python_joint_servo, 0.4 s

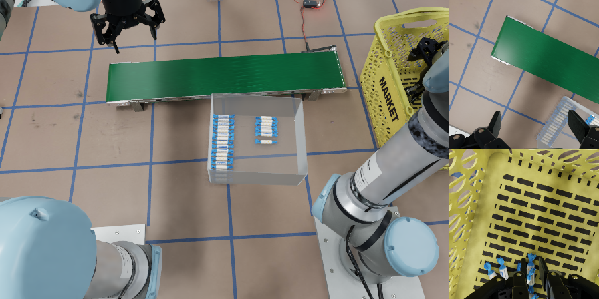R joints 48 -76 118 -133 -90 -60, 455 -605 55, 0 0 -100, 30 -95 0, 21. L joints -96 -90 -89 -91 93 -32, 477 199 342, -1 5 -100, 43 -90 -5, 89. Camera -38 20 897, 39 -2 -92, -6 -100 -1
right.servo_j([0.830, -1.329, 2.066, -2.323, -1.565, -1.040])
right.gripper.move(0.021)
left.servo_j([-1.675, -1.567, -1.548, -1.592, 1.623, -0.558])
left.gripper.move(0.089)

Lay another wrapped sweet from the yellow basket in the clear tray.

right.servo_j([0.830, -1.321, 2.070, -2.337, -1.565, -1.032])
right.gripper.move(0.026)
